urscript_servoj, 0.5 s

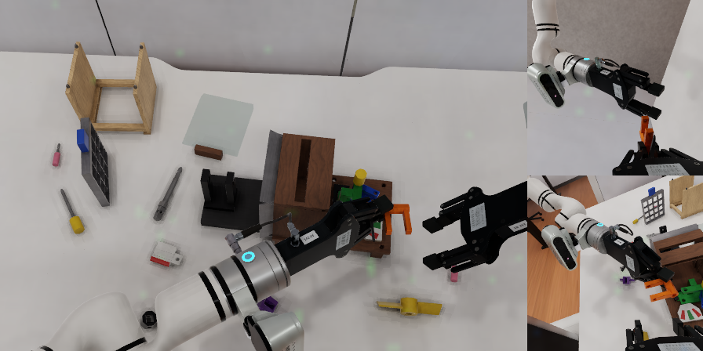R joints 43 76 -119 -61 -66 -80 114, 325 -138 173, -10 64 -76, 96 -15 -25, 46. L joints -21 -109 146 62 -19 37 70, 359 -75 184, 52 -86 -3, -15 -5 -99, 11. Camera 94 51 776, 46 2 -89, 4 -100 0
servoj([0.7427, 1.3208, -2.0812, -1.0604, -1.1571, -1.3911, 1.9859]) # right
rq_move(65) # right
servoj([-0.3716, -1.9065, 2.5482, 1.0751, -0.3375, 0.6536, 1.2223]) # left
rq_move(211) # left

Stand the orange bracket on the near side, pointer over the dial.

servoj([0.5206, 1.1937, -2.0162, -1.4054, -1.0985, -1.2303, 2.2830]) # right
rq_move(64) # right
servoj([-0.2883, -1.9657, 2.4411, 1.0548, -0.3799, 0.8291, 1.2879]) # left
rq_move(255) # left
